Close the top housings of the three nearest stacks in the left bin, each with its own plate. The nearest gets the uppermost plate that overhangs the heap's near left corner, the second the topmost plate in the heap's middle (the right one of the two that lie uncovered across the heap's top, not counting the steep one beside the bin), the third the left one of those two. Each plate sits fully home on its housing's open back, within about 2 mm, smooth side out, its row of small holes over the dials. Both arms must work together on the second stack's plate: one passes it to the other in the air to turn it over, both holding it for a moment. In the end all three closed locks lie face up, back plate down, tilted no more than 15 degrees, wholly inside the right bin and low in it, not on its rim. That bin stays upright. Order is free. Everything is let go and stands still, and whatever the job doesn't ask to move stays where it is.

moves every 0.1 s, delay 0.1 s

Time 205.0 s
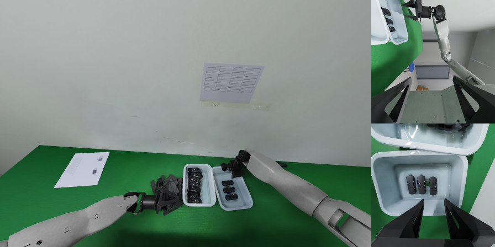C540 R581704356485599500492499600045e632621261 L496659300600500500500400501090e374605234 E500540

hold
hold
hold
hold
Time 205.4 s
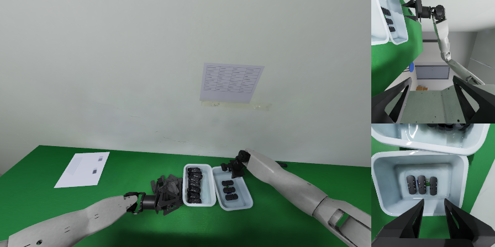C540 R581704356486599500492499600045e632621261 L496659300600500500500400501090e374605234 E500540

hold
hold
hold
hold
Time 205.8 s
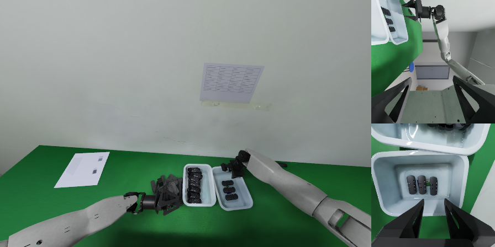C540 R581704356486599500492499600045e632621261 L496659300600500500500400501090e374605234 E500540

hold
hold
hold
hold
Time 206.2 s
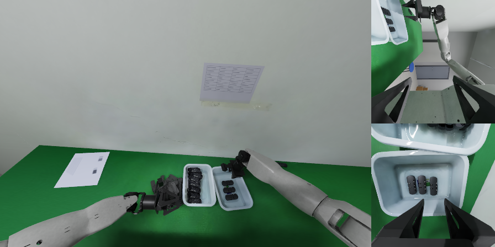C540 R581704356486599500492499600045e632621261 L496659300600500500500400501090e374605234 E500540

done
